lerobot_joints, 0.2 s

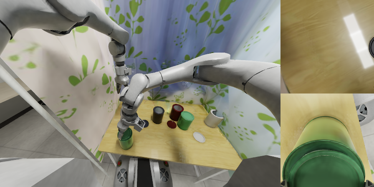R joints 20 -14 -104 -112 -46 47 51, 181 133 166, 11 24 -97, -91 42 0, 83. L joints -56 2 154 -59 -133 70 -22, 417 149 304, 0 0 -100, -50 -87 0, 119. Base. Camera -114 26 696, 81 -1 -58, -1 -100 0
{"right_j1.pos": 19.5, "right_j2.pos": -14.2, "right_j3.pos": -103.8, "right_j4.pos": -111.6, "right_j5.pos": -45.5, "right_j6.pos": 47.4, "right_j7.pos": 51.1, "right_grip.pos": 69, "left_j1.pos": -55.6, "left_j2.pos": 2.3, "left_j3.pos": 153.8, "left_j4.pos": -59.0, "left_j5.pos": -132.6, "left_j6.pos": 69.9, "left_j7.pos": -22.4, "left_grip.pos": 99, "forward.pos": 0.0, "left.pos": 0.0, "turn_left.pos": 0.0}

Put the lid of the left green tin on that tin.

{"right_j1.pos": 19.1, "right_j2.pos": -14.2, "right_j3.pos": -104.0, "right_j4.pos": -111.5, "right_j5.pos": -46.0, "right_j6.pos": 47.4, "right_j7.pos": 51.0, "right_grip.pos": 50, "left_j1.pos": -55.6, "left_j2.pos": 2.3, "left_j3.pos": 153.8, "left_j4.pos": -59.0, "left_j5.pos": -132.6, "left_j6.pos": 69.9, "left_j7.pos": -22.4, "left_grip.pos": 99, "forward.pos": -0.1, "left.pos": -0.1, "turn_left.pos": 0.0}
